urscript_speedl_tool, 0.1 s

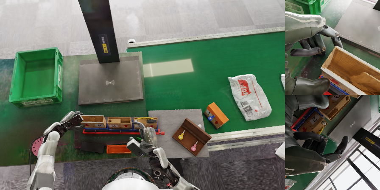R -53 1004 275, -81 46 36, 13 -46 88, 63, tips 23 103 124, 22 177 123, 2 108 56, -15 114 66, -36 110 60. L -367 1179 396, 70 71 0, -1 1 -100, 39, tips 21 -109 125, 23 -159 127, 2 -109 60, -15 -115 69, -37 -114 64. Camera 1300, -1 90 43, 100 1 0

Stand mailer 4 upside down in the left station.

speedl(in_tool([0.000, 0.000, 0.000, 0.00, 0.00, 0.00]), a=5) # right
rq_move(69) # right
set_thumb([0.000, 0.000, 0.000]) # right
set_index([0.000, 0.000, 0.000]) # right
set_middle([0.000, 0.000, 0.000]) # right
set_ring([0.000, 0.000, 0.000]) # right
set_little([0.000, 0.000, 0.000]) # right
speedl(in_tool([0.032, -0.044, -0.002, -0.44, -0.26, -0.56]), a=5) # left
rq_move(255) # left
set_thumb([0.000, 0.000, 0.000]) # left
set_index([0.000, 0.000, 0.000]) # left
set_middle([0.000, 0.000, 0.000]) # left
set_ring([0.000, 0.000, 0.000]) # left
set_little([0.000, 0.000, 0.000]) # left
